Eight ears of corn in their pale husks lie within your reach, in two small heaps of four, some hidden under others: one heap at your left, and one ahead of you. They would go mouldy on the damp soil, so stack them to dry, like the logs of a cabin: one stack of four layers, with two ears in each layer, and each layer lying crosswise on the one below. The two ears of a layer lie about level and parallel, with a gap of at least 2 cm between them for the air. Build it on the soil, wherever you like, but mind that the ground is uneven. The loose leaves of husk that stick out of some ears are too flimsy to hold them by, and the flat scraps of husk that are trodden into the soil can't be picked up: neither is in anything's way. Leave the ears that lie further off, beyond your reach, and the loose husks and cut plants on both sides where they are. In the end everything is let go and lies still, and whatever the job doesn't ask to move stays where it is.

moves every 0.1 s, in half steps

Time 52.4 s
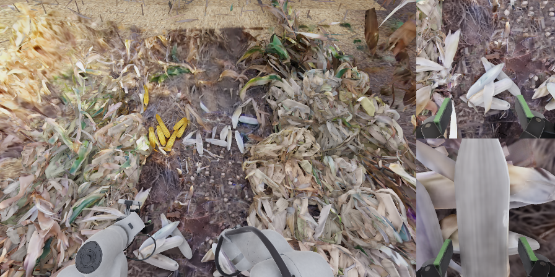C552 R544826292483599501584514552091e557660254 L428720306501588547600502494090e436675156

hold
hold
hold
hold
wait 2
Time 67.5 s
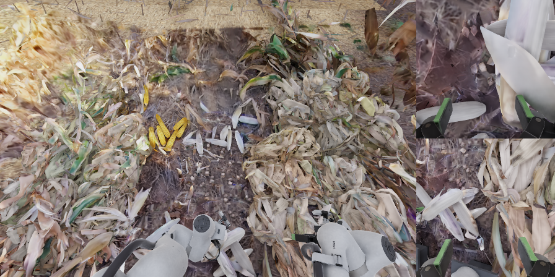C552 R605744295464590526593536503091e551649193 L502797307512599508558499419090e450651237

L301498485506500496500
L307502487506500494500
L311504491506500494500
L315508492506502494500
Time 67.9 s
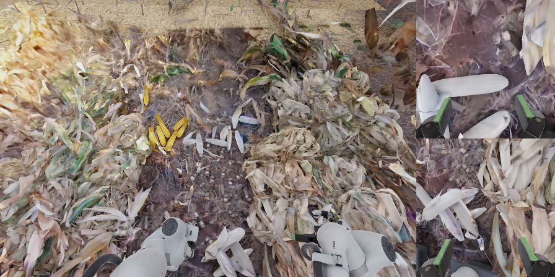C552 R605744295464590526593536503091e551649193 L471800307514599510560500420090e442649232

L319510496506502494500
L324514500506502492500
L326518502506502492500
L340524505506502492500
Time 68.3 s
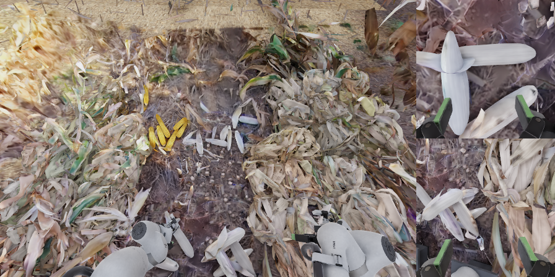C552 R605744295464590526593536503091e551649193 L441802307516598514562501421090e437649233

L352532508504502494500
L395540514502504494500
L429548522500506494500
L467538526498506494500
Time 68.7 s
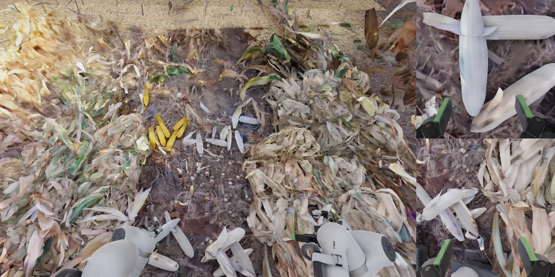C552 R605744295464590526593536503091e551649193 L423807305517597516563502422090e435650239

L491528525498506496500
L505516522498506494500
L511506519500504494500
L515502517500504492500
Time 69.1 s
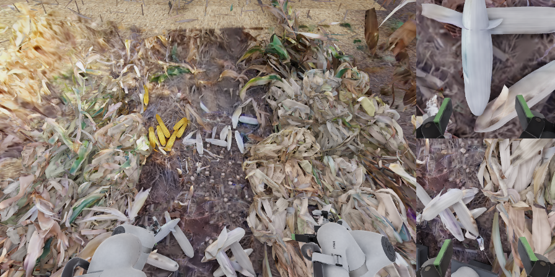C552 R605744295464590526593536503091e551649193 L421810306516598514562502421090e437652244

L517500517502504492500
L513500513502502494500
L507500510
L504502504
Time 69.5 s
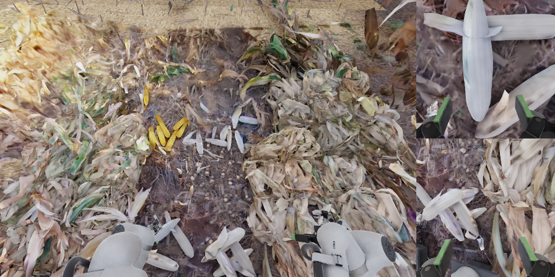C552 R605744295464590526593536504091e551649193 L422810308519597515561500421090e437652245

hold
hold
hold
hold
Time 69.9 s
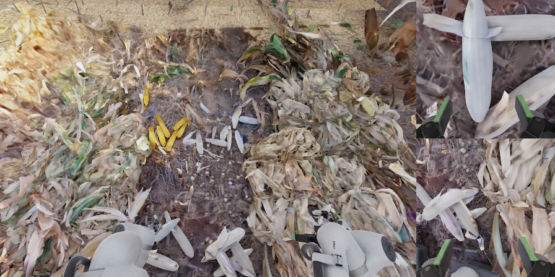C552 R605744295464589526593536503091e551649193 L422810308519597515561500421090e438652246

hold
L503510514498502502500
L508520530496502504500
L512550535492504508500
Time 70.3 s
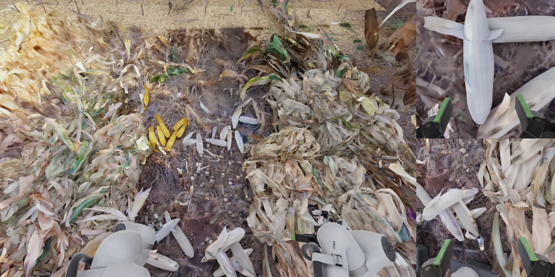C552 R605744295464589526593536503091e551649193 L423811310519597515560500420090e439653248

L514580537491504511500
L512600527491504513500
L505610520491504513500
L495602514493502510500
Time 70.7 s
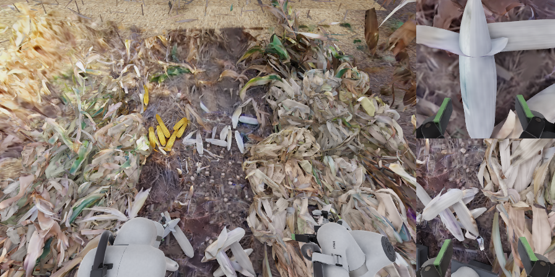C552 R605744295464589526593536503091e551649193 L428822314517598511559498419090e445661261

L489588513495502510500
L483566513499500510500
L485548513500500508500
L483528511500500508500
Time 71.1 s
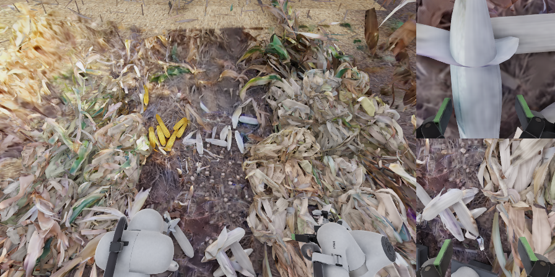C552 R605744295464589526593536503091e551649193 L429833315517598509559497419090e447669272

L482512507500500508500
L484502505502500508500
L486496505502500508500
L486494503502500508500
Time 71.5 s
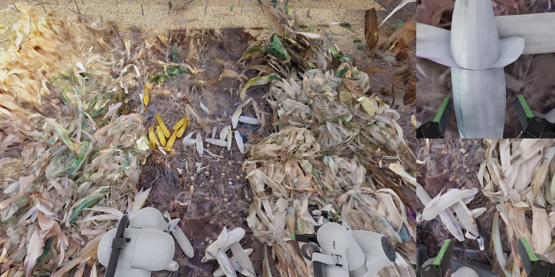C552 R605744295464590526593536503091e551649193 L428834315516598509559498419090e448670273

L486494501500500508500
L488496501500500506500
L494496500
L496496500
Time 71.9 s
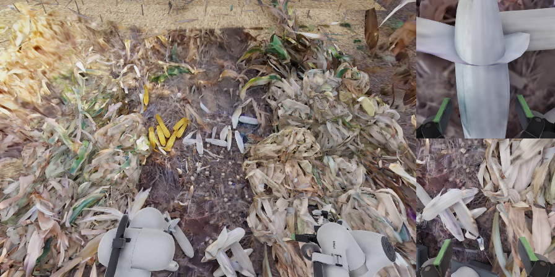C552 R605744295464589526593536503091e551649193 L426834316513599509559500419090e448670273

hold
hold
hold
hold
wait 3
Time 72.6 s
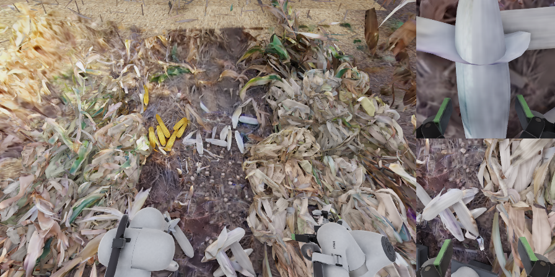C552 R605744295464589526593536503091e551649193 L426834316513599509559500419090e448670273

hold
hold
L502498498500500500460
L502498498500500500460
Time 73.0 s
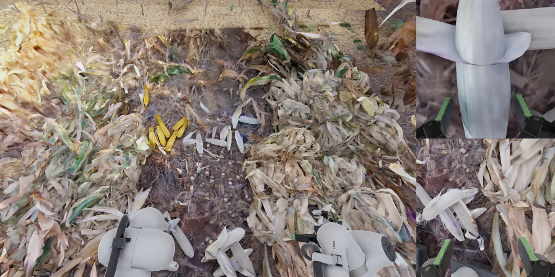C552 R605744295464589526593536503091e551649193 L426834316513599509559500419082e448670273

L502498498500500500460
L502498498500500500460
L502498498500500500460
L500498500500500500460
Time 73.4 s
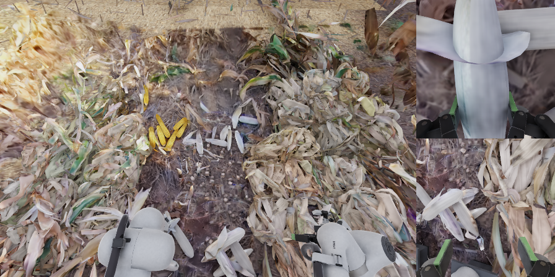C552 R605744295464589526593536503091e551649193 L426834315513599509559500419064e448670273

L500498500500500500460
L500498500500500500460
L500480498
L498462498
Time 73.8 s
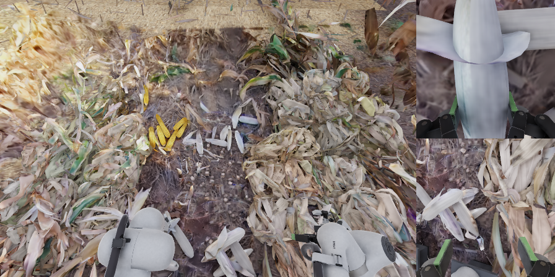C552 R605744295464589526593536503091e551649193 L426834315513599508559499419064e448669272

L502438496
L506420494
L541406482
L576400470502502500490
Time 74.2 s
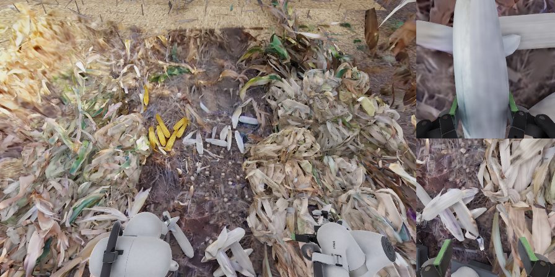C552 R605744295464589526593536503091e551649193 L428825315512599508558499419064e447663264

L618398455
L643400444502504502490
L657404437
L659408435500502500490
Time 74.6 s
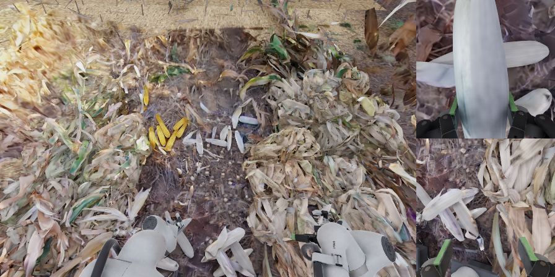C552 R605744295464589526593536504091e551649193 L449812310509599506556500417064e447654247

L657414435
L657416437500500498490e433466384
L663418437e448476397
L671420434498500500490
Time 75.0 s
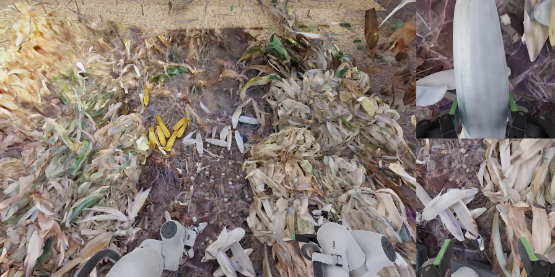C552 R605744295464589526593536504091e551649193 L473802301509599507554501416064e442649232

L667424435
L657428441494502502490
L655436447494502504490
L658442453492502504490
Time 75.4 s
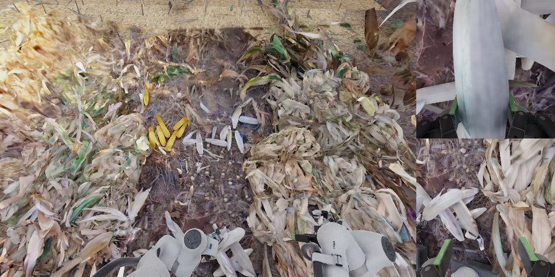C552 R605744295464589526593536504091e551649193 L498792291509599507553501415064e440648223

L666456457492502506490
L670470456492502506490
L666510459492502508490
L660546463490502509490
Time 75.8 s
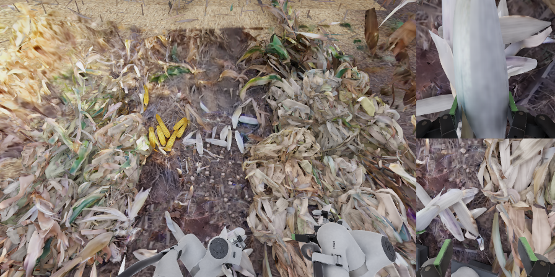C552 R605744295464589526593536504091e551649193 L522786283509599507551502414064e446648223

L625590475490502509490
L592618489490500509490
L558618505492500506490
L539608514494498504490
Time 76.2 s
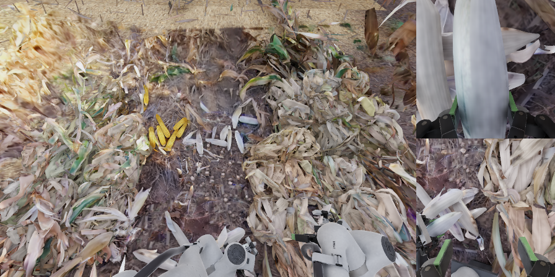C552 R605744295464589526593536504091e551649193 L533799278506600504550501413064e459652233

L527572517
L521542519
L519518519
L517508517
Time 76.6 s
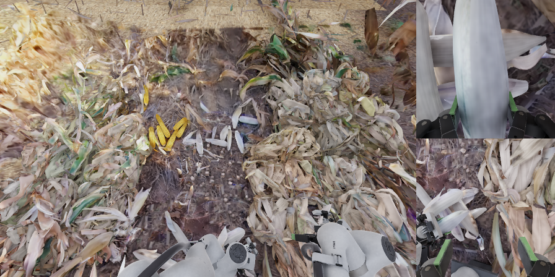C552 R605744295464589526593536504091e551649193 L535805278505600503551500414064e465655238

L515506515
L511508513
L509508512
L506510508
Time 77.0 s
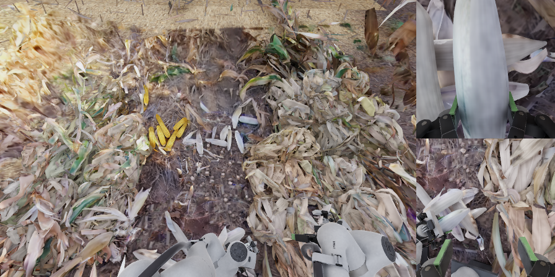C552 R605744295464589526593536504091e551649193 L536805280505600503551500414064e466656239

L504508504
L502504500
hold
L498498498
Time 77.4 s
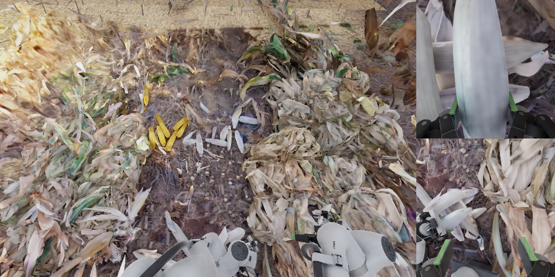C552 R605744295464589526593536504091e551649193 L537806280505600503551500414064e467656240

L496496498
L496496498
L496496498
L496496498
L496496498
L496496498
L496496498
L494510500
L494524500500504500490
L494536500
L496546498
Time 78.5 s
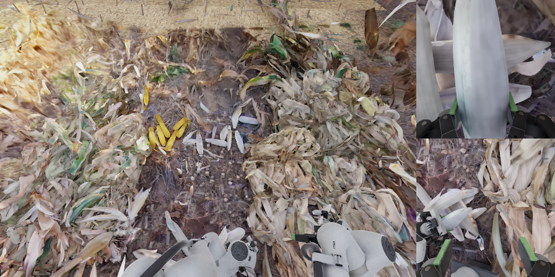C552 R605744295464589526593536504091e551649193 L536808280504600503550501414064e468657240

L500546498
L506542500
L508530502
L510520503
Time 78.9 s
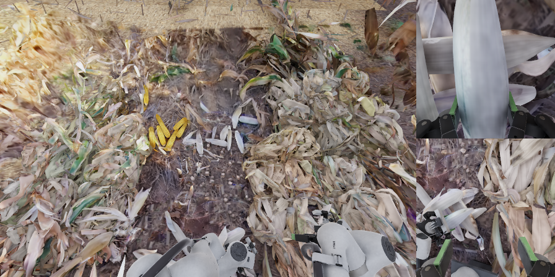C552 R605744295464589526593536504091e551649193 L535812280503600502550500413064e470659242

L512514503
L512510505
L512510505502500496526
L510510503502500496525
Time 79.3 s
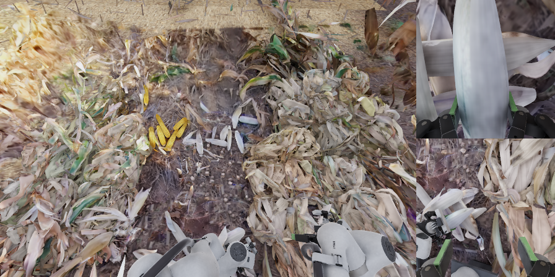C552 R605744295464589526593536504091e551649193 L536812280504600503549500413067e471659243

L506510502500500498525
L502508500500500500519
L498508498498500500509
L498508498
